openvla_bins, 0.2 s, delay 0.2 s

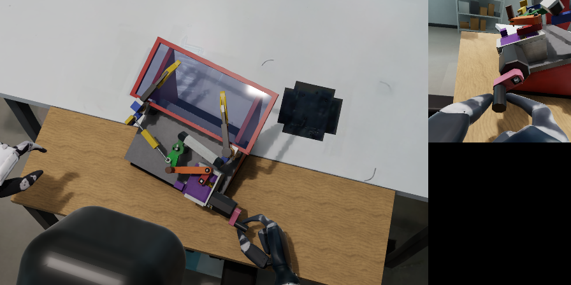R 57 181 1292, -82 -36 44, 49 -84 23, 14, tips 1 93 167, 1 131 180, -12 97 120, -32 101 120, -51 103 119. L -346 40 1192, 64 -3 77, 18 -97 -19, 37, tips -13 106 157, -14 164 162, 5 116 106, 20 117 104, 41 119 105. Camera 1315, 0 -41 -91

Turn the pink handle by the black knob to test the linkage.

130 125 131 128 128 128 0 128 128 128 128 128 128 128 128 128 128 128 128 128 128 128 128 128 128 128 128 128 113 128 128 128 128 128 128 128 128 128 128 128 128 128 128 128
